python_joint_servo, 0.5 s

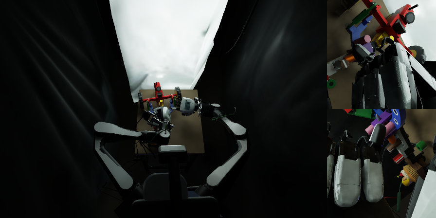R joints -36 -80 105 -58 73 -35, 503 -61 70, -28 55 -79, -18 -83 -53, 65, tips 47 118 64, 48 28 72, 27 74 -2, 39 71 -18, 48 69 -36. L joints 13 -83 37 76 81 33, 407 100 149, 22 46 -86, 89 -45 -2, 37, tips 32 -111 65, 36 -39 73, 25 -74 9, 40 -72 -4, 57 -69 -15. Camera -100 38 1163, 49 -1 -87, 1 -100 1
right.servo_j([-0.634, -1.404, 1.837, -1.005, 1.274, -0.606])
right.gripper.move(0.065)
right.move_thumb(0.047, 0.118, 0.064)
right.move_index(0.048, 0.028, 0.072)
right.move_middle(0.027, 0.074, -0.002)
right.move_ring(0.039, 0.071, -0.018)
right.move_little(0.048, 0.069, -0.036)
left.servo_j([0.228, -1.454, 0.640, 1.333, 1.414, 0.571])
left.gripper.move(0.037)
left.move_thumb(0.032, -0.111, 0.065)
left.move_index(0.036, -0.039, 0.073)
left.move_middle(0.025, -0.074, 0.009)
left.move_ring(0.040, -0.072, -0.004)
left.move_little(0.057, -0.069, -0.015)

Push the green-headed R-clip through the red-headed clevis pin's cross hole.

right.gripper.move(0.070)
right.move_thumb(0.047, 0.117, 0.064)
left.servo_j([0.248, -1.406, 0.633, 1.348, 1.379, 0.562])
left.gripper.move(0.043)
left.move_index(0.036, -0.040, 0.073)
